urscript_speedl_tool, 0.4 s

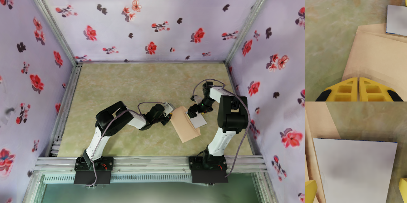R 282 938 471, -21 98 -6, 88 21 42, 92. L 113 942 477, 68 53 50, 59 0 -81, 0. Camera 960, 0 86 51, 100 0 0

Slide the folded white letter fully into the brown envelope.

speedl(in_tool([0.001, -0.006, 0.001, 0.00, 0.00, 0.00]), a=5) # right
rq_move(0) # right
speedl(in_tool([0.001, 0.000, 0.000, 0.00, 0.00, 0.00]), a=5) # left
rq_move(255) # left
